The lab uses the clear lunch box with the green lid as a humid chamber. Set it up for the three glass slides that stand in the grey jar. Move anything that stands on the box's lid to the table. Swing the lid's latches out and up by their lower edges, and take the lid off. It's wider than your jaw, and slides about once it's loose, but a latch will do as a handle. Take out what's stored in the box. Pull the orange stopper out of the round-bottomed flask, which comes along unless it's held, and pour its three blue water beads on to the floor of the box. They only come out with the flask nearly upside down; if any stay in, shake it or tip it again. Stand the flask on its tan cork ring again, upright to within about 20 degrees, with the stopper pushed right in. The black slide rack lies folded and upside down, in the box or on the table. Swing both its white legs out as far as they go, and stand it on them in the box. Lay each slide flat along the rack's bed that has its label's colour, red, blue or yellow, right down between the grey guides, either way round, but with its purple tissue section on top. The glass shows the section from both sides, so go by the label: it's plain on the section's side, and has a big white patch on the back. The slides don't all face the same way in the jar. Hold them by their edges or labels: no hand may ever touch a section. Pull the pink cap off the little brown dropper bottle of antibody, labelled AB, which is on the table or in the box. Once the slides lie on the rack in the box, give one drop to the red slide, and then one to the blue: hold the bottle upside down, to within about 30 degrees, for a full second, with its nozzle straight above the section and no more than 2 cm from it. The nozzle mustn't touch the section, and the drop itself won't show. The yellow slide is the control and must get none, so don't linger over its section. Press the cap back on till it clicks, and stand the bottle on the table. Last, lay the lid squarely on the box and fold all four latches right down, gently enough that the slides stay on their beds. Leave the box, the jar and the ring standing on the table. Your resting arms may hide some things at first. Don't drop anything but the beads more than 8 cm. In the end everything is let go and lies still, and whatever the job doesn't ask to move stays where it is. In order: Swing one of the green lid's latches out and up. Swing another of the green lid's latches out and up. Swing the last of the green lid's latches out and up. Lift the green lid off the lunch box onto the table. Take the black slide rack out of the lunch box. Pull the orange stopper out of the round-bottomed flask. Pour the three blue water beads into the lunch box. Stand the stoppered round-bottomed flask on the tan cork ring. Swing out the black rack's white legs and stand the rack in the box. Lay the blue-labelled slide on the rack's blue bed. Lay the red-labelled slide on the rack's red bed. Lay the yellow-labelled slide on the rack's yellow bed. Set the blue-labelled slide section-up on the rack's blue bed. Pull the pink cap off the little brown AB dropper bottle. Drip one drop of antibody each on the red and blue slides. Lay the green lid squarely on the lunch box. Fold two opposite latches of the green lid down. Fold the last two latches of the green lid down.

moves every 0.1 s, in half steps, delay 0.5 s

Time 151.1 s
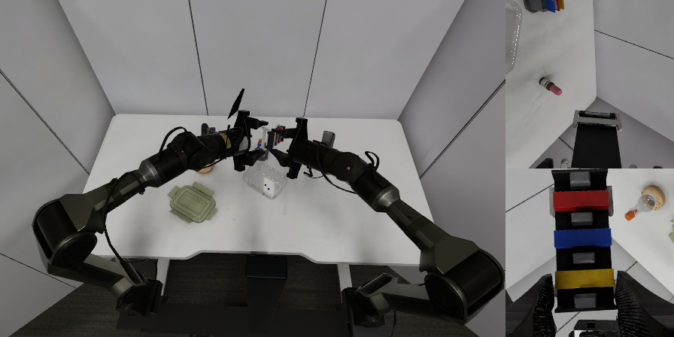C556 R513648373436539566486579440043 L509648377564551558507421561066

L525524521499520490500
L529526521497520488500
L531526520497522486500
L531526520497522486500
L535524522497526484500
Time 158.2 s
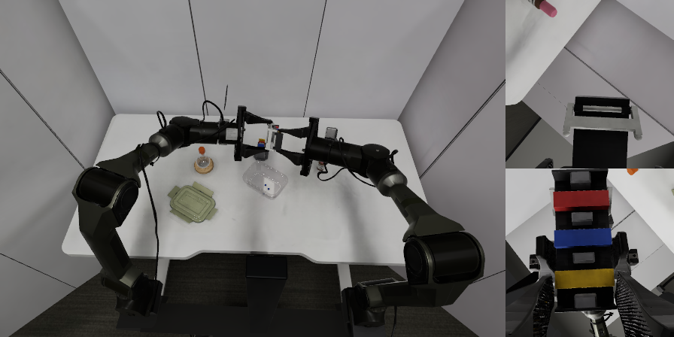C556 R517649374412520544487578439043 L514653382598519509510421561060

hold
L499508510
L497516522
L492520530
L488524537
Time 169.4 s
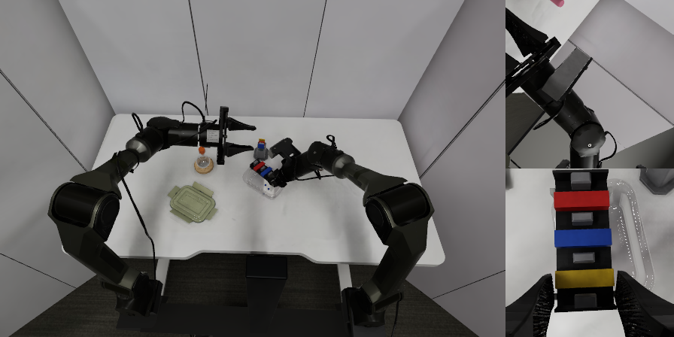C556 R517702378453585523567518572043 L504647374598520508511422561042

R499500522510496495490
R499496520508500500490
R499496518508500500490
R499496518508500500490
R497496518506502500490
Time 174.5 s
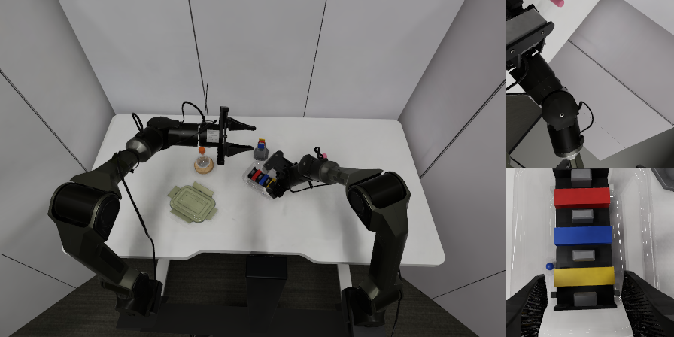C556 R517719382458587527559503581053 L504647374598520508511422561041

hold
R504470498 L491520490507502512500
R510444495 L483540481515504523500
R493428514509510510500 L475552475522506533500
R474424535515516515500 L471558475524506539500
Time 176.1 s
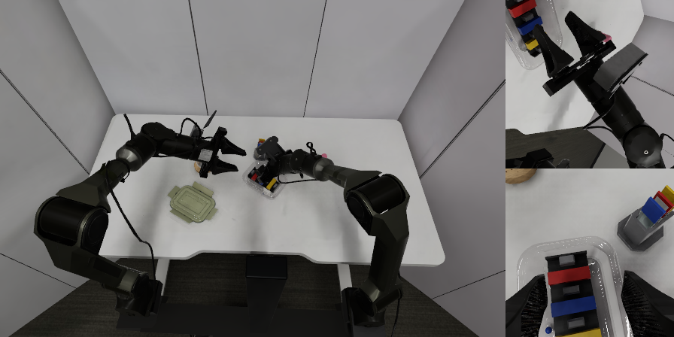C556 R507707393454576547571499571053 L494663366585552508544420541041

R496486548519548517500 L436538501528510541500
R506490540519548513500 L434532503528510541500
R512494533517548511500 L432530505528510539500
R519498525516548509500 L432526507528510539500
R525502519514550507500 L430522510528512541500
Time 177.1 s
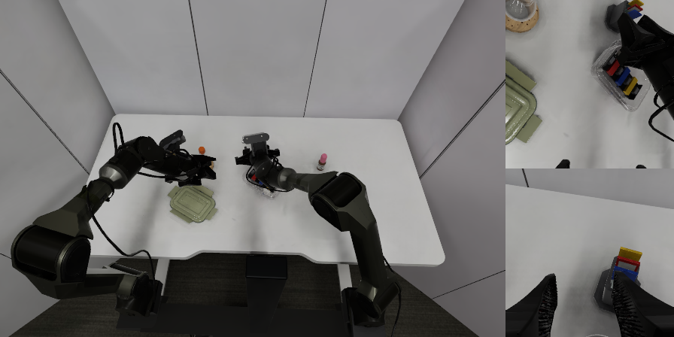C556 R500706412480551584598502522039 L469679363550584524585448505041

R520498495504520500500 L459498512517508525500
R514494499502510500500 L463496512517508521500
R510492501502506500500 L463496512517508521500
R510492501 L471498512515506517500
R508492504 L475496511513504515500
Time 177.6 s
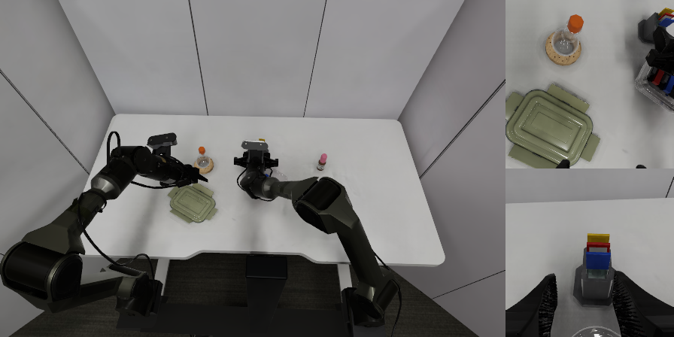C556 R505709411506545589600502492039 L456682364529589536596473489041

R508492502 L479496511511504513500
R504494502 L478494509511504513500
L480494509511504513500
L480494509511504511500
L484494509509504510500
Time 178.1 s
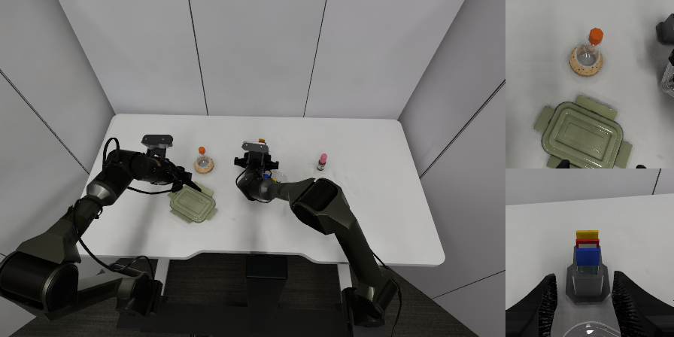C556 R506710411511544589599502487039 L449682365519588543598487482041

L490496509506502506500
L494496508506500504500
L496498508
L498498506
L500498506
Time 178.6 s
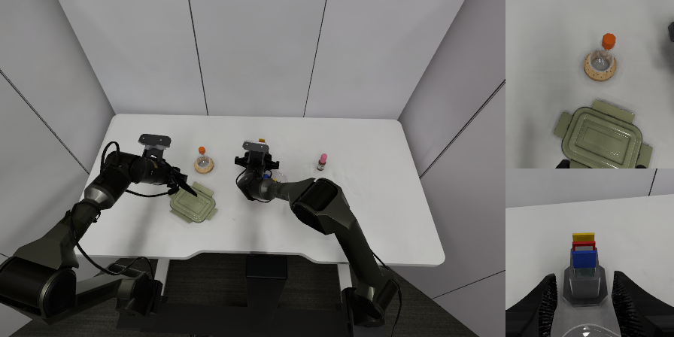C556 R507709411512544589599502486039 L444681366513587547598497479041

L500496506
L500496506
hold
hold
hold
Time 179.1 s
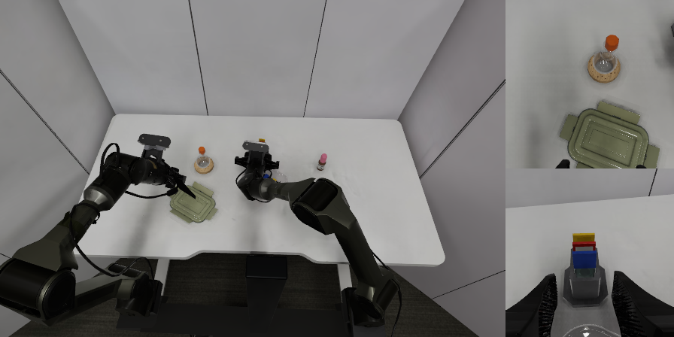C556 R507709411512544589599502486039 L443681366512587548597499477041

hold
hold
R503506514
R503512526500500502500
R503516528
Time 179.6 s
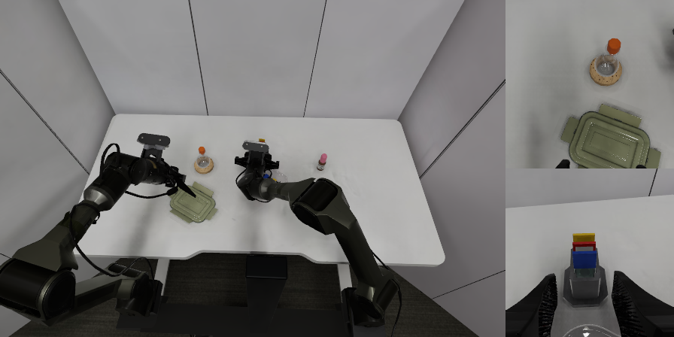C556 R507709411512544589599502486039 L443681367511586549598500478041

R505524528
R503526524
R501524522
R501520516
R501520516
R501520516
R501522518
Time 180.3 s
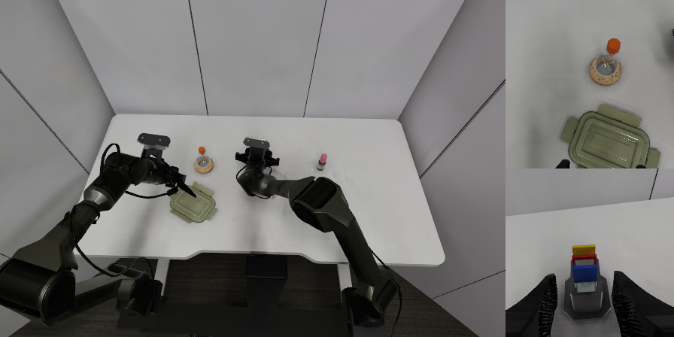C556 R507709415513543589599504484039 L443681367511586549598500478041

R501520516
R501518512
R500516506
R498516504
R498516502
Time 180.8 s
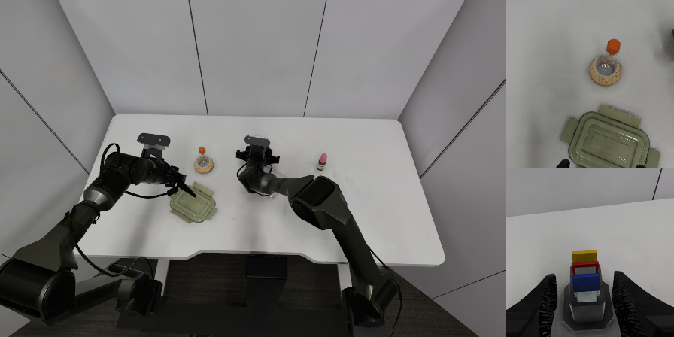C556 R507710418513543589599504484039 L443681367511586549598500478041

R498516502498496498471
R500512502500496500471
R500508502500498500485
R502508500500498500489
R502506498498500500489
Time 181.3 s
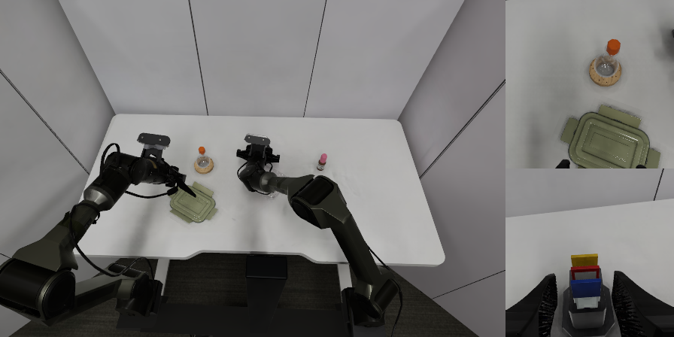C556 R508711419512543589599504484039 L443681367511586550598500478041

R502506496498500500489
R502506496
R502506496
R502506496
R502504498
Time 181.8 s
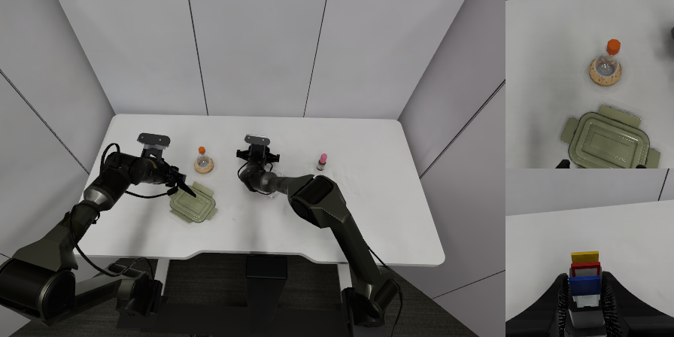C556 R507712420511543590599504486021 L443681367511586550598500478041

R502504498
R500504498
R500504498
R500504498
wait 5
R500488498
R500474498
R500464500
R500452502
R500440504
R500428506508500502490
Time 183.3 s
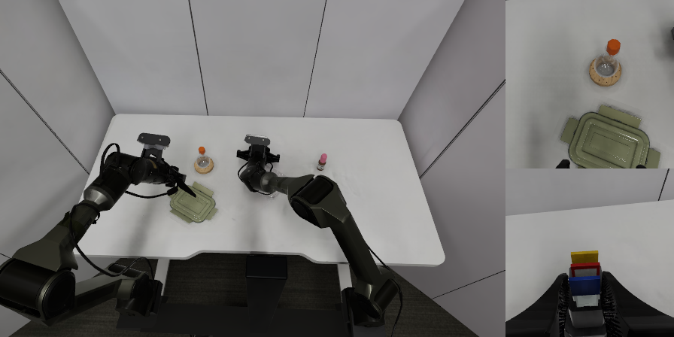C556 R507712420511543590599504487021 L443681367511586550598500478041

R498416508508500502490
R498410508510500501490
R498400508510500501490
R495392510510500501490
R475388511514488499490
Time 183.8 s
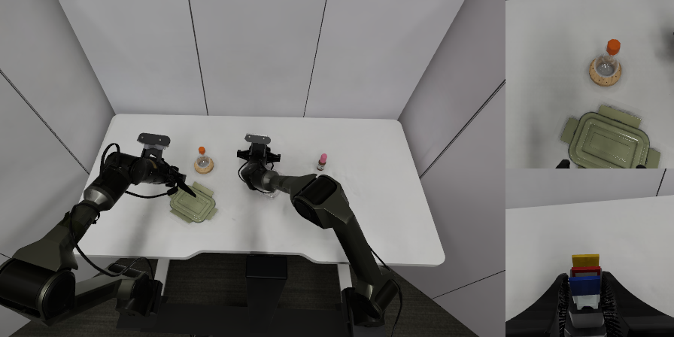C556 R508710418511547587599502487021 L443681367511586550598500478041

R457390512518476497490
R440400509522464495490
R428404506524458493490
R424408500526454491490
R423416490523454489490
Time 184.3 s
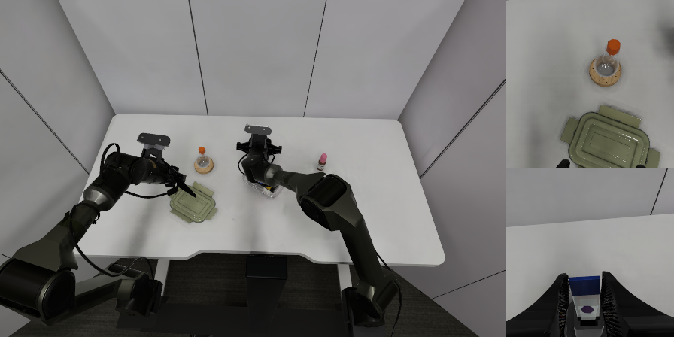C556 R508699419510547588599501488021 L443681367511586550598500478041

R427422482523454487490
R427424478523454487490
R430428472521454485490
R432430467521456485490
R436436461519456483490
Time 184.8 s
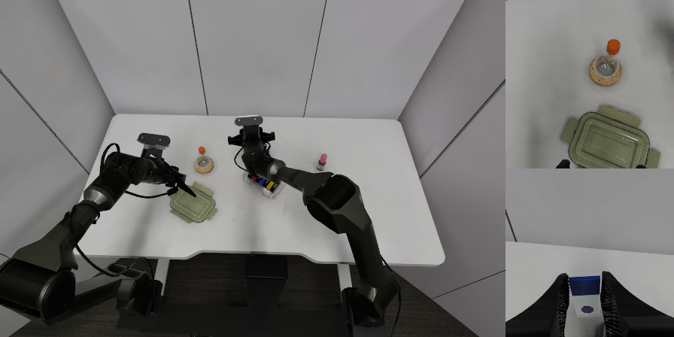C556 R496686419489539591599497513021 L443681367511586550598500478041

R438438457521456481490
R444444453519456481490
R447448451519456479490
R453454448519458479490
R455460446517460479490
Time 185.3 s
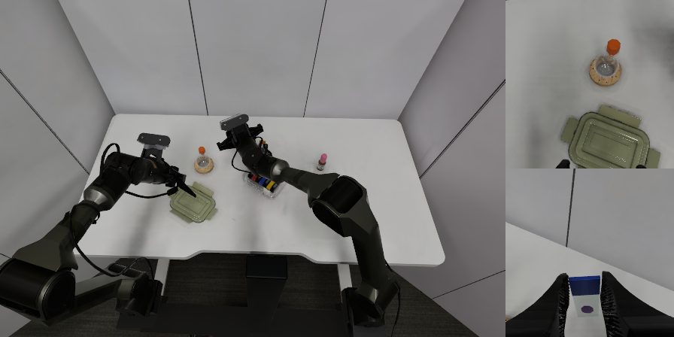C556 R483679414464535586589485543021 L443681367511586550598500478041

R461466446517460477490
R465470446515462477490
R471476445515462475490
R475480447515464475490
R479486449515464473490
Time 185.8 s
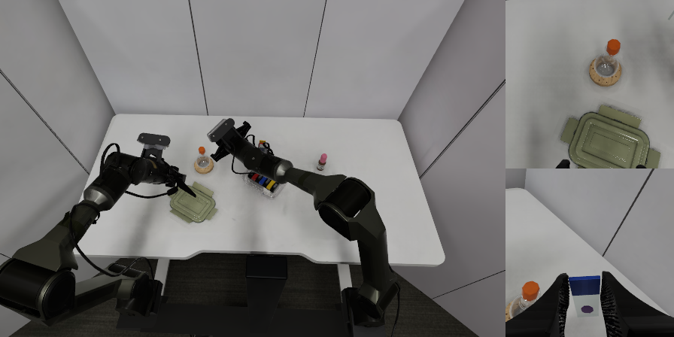C556 R472676403444537574567469567021 L443681367511586550598500478041

R483492451515464473490
R490498454515464471490
R494502456514466469490
R498506460514468467490
R502508464514470467490
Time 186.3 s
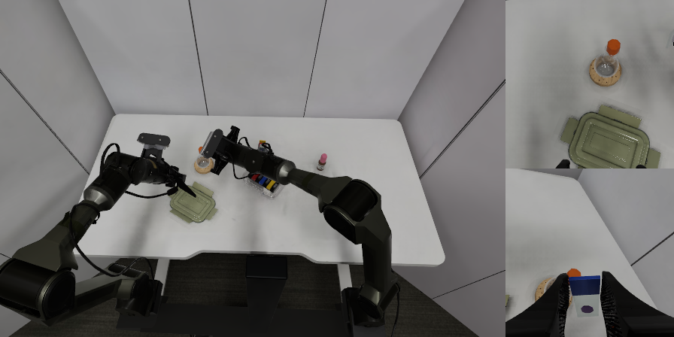C556 R466678392433547558539456581021 L443681367511586550598500478041

R506510470514470467490
R511508475514472467490
R515510483514474467490
R515510487514474465490
R520512493514474465490
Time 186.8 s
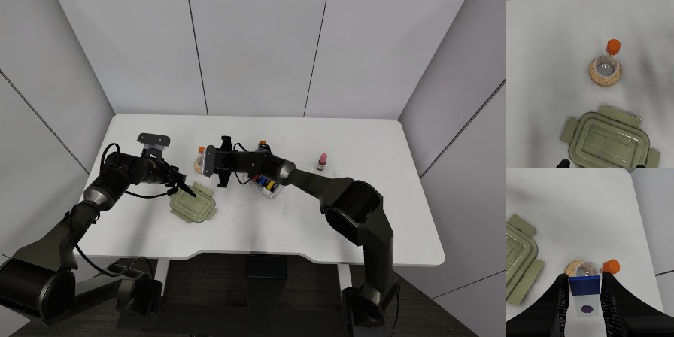C556 R466686381434562542505448585021 L443681367511586550598500478041

R524518497514476463490
R530520502514478461490
R532518506514478461490
R537514510516480459490
R541510514516480459490
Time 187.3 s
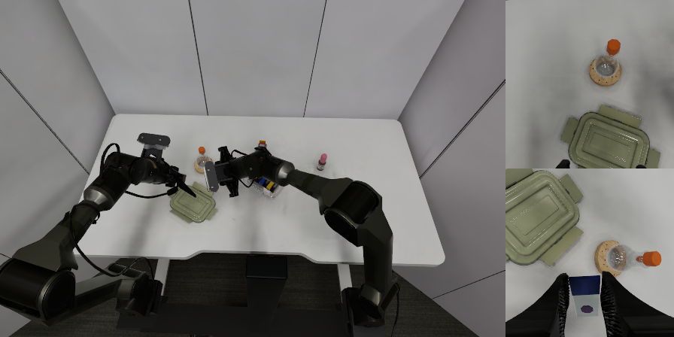C556 R471694374445578531474449582021 L443681367511586550598500478041

R545504520516482459490
R547502524516484459490
R549496526518484459490
R551494527518486457490
R554488531518488457490
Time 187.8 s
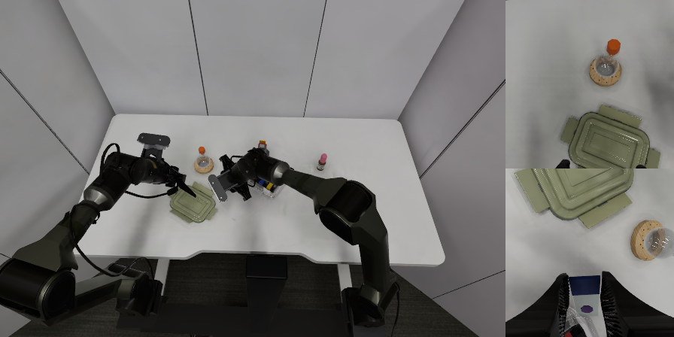C556 R481703372467591526447459574021 L443681367511586550598500478041

R556482535518490457490
R552482537518490461490
R544482538516492467490
R534484536517494473490
R516484529513496485490
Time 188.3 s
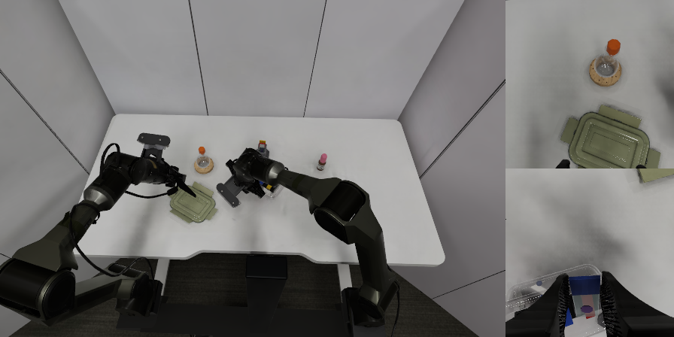C556 R494707374494596529428476566021 L443681367511586550598500478041

R505490528512496493490
R497494528510498499490
R493496526510498501490
R493498526510498501490
R493498528510498503490
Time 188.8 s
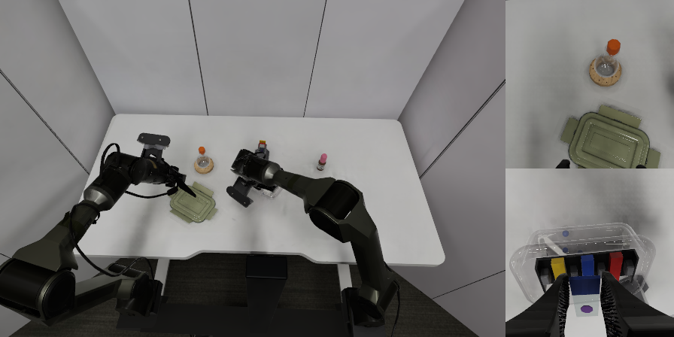C556 R506708378518592534421493561021 L443681367511586550598500478041

R496498530510498503490
R496500530510498503490
R495498526510498503490
R493494522510498503490
R491488520508498506490
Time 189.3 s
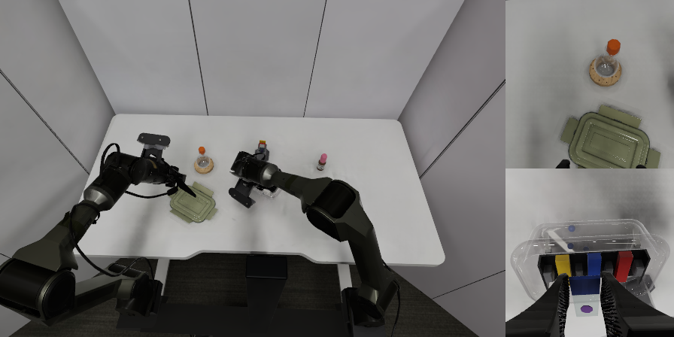C556 R508710379522591534420497560021 L443681367511586550598500478041

R491486520508500506490
R491486518508500506490
R489486519508500506490
R491486516508500506490
R493488514506500504490
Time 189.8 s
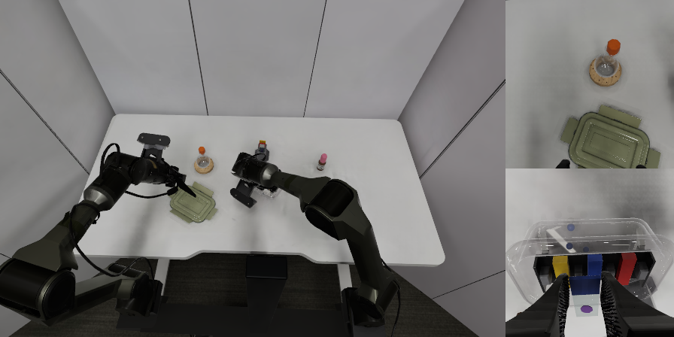C556 R508712380523591535419497559021 L443681367511586550598500478041

R494492508
R496494504
hold
hold
hold
hold
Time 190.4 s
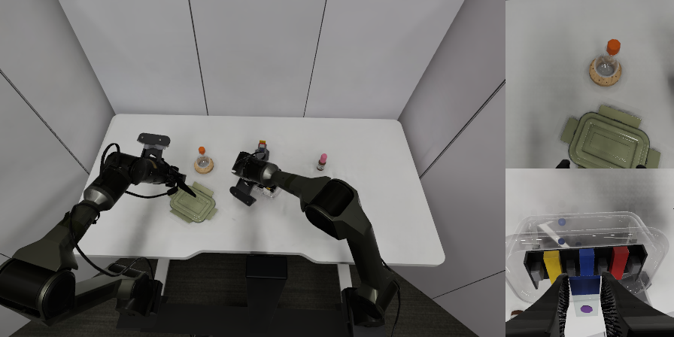C556 R508711382521590538419494559021 L443681367511586550598500478041

R500512500
R498522502500502500490
R498528502500504500490
R500530500
R500526498
R502524498500502498490
R502524496
R504524496
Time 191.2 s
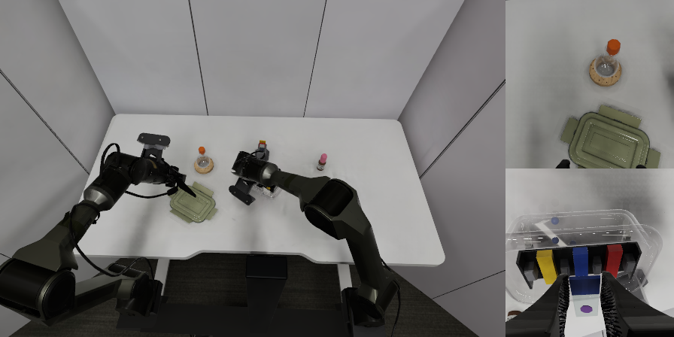C556 R507712383520590539420493559021 L443681367511586550598500478041

R504524494
R504520492
R504514492
R504510492
R504510494
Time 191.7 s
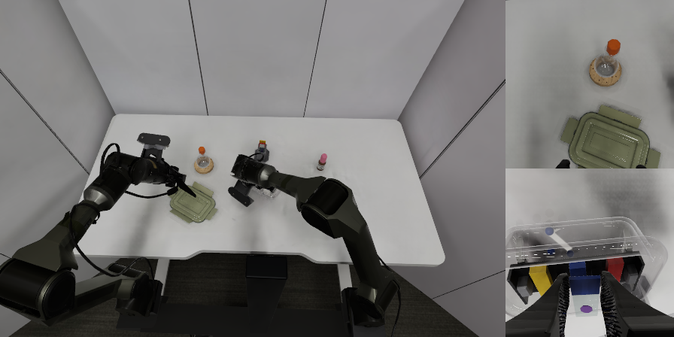C556 R506716384521589539421492561021 L443681367511586550598500478041

R504510494
R504510492
R502508494
R500506496
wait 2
R500500500500500500514
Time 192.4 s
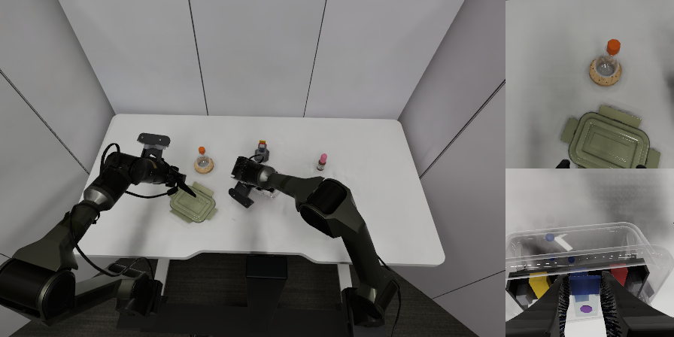C556 R507718384521589539421492561021 L443681367511586550598500478041

hold
R500500500500500500496
R500500500500500500490
R500500500500500500495
hold
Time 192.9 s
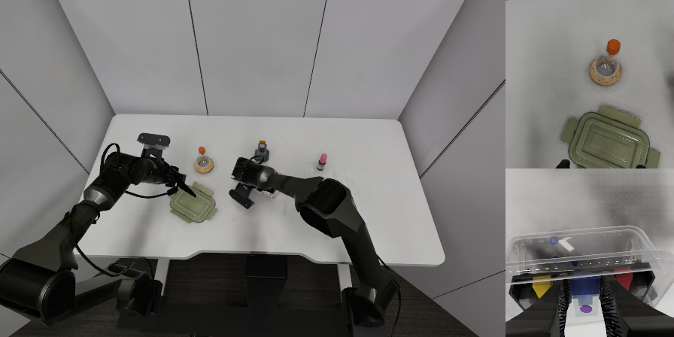C556 R507718383522590539421493561023 L443681367511586550598500478041

hold
hold
hold
hold
hold
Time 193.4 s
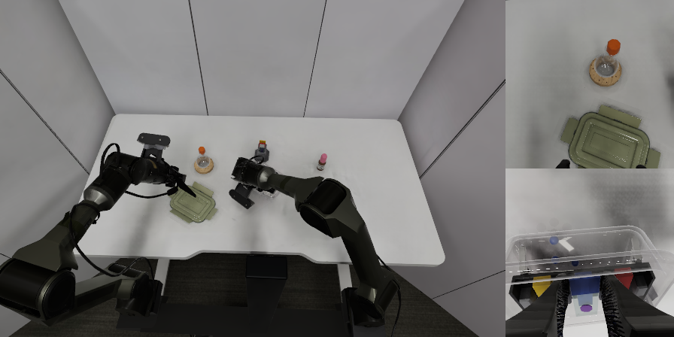C556 R507718383522590539421493561023 L443681367511586550598500478041

hold
R502486498
R502472498
R504450498502502500500
R504430498502504502500
R500436504505518510500
R497452510509528518500
R497472514511538523500
R497482516511542527500
R495484520511544527515
R495484524514546529515
R493484526514546529508
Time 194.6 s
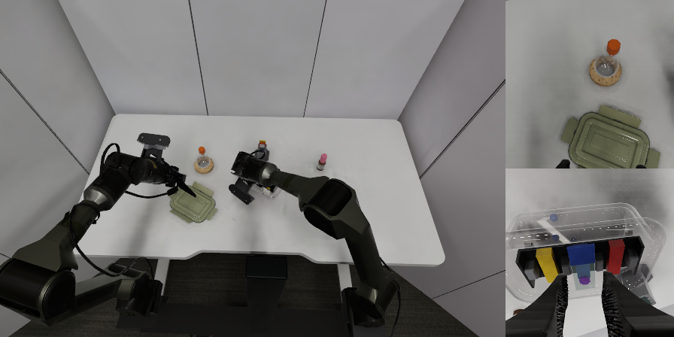C556 R508711384522589540424490564023 L443681367511586550598500478041

R495490524512544529500
R495492526512544529500
R495492526512544529500
R495492526512544529500
R495490524512542529500
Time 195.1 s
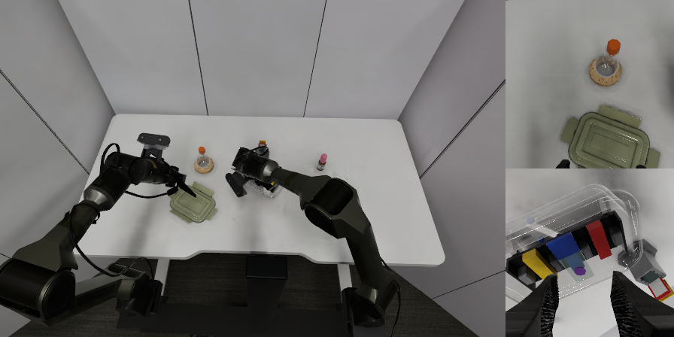C556 R507709386520589541447475581037 L443681367511586550598500478041

R495490526512542529500
R495490526512544529500
R495490526512544531500
R497490526512544531500
R497490528512542531500
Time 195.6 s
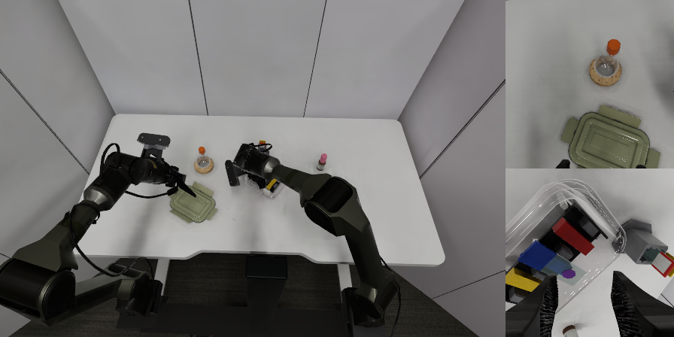C556 R507709390518589543478461589037 L443681367511586550598500478041

R495488528512542529500
R495488528512542529500
R497488528512544531500
R497488528512544531500
R500486530512542531500
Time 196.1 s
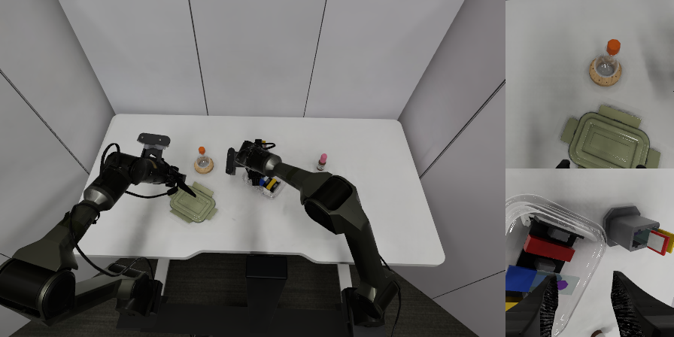C556 R507708394515588545512453588037 L443681367511586550598500478041

R500486530512542531500
R500486530512542531500
R500486530512542531500
R500486530512542531500
R500486530512540531500
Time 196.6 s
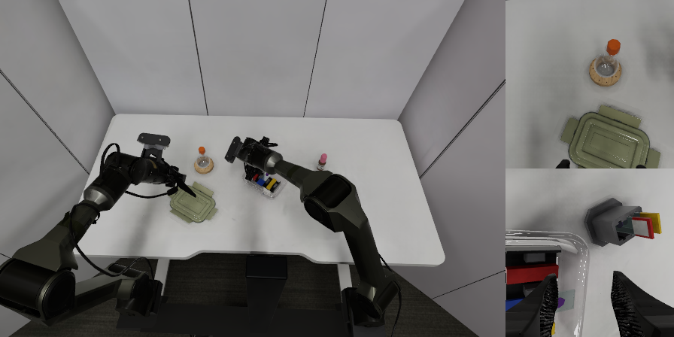C556 R506708398513587547545453576037 L443681367511586550598500478041

R500484530512540531500
R500484530512540531500
R502484530512542531500
R502484530510542532500
R502484530510540532500
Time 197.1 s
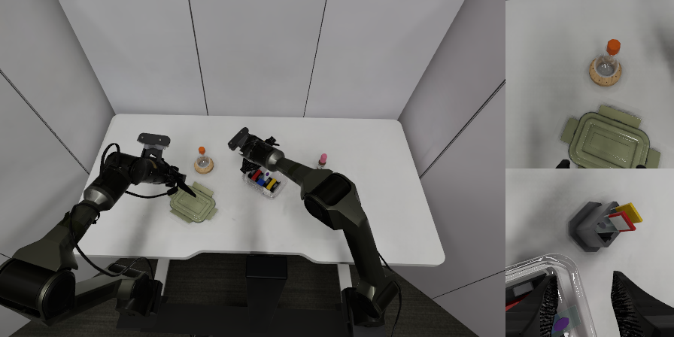C556 R507708402510586549573460555037 L443681367511586550598500478041

R502484530510540532500
R502484530510540532500
R501486522509528524500
R501486522509526524500
R501486524509528524500
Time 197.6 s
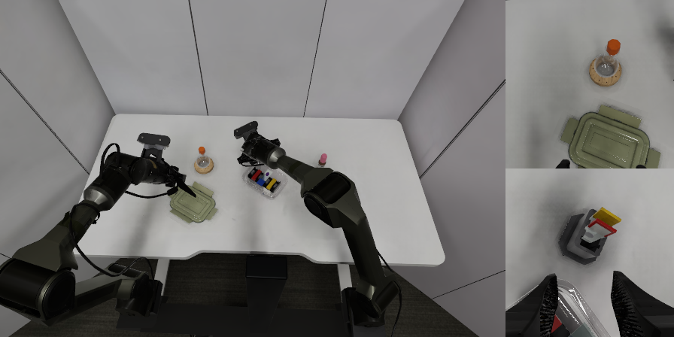C556 R507707407508585552592473530037 L443681367511586550598500478041

R503486520507524520500
R505486522507526520500
R503484524507528524500
R503484520507520518500
R503486516505512512500
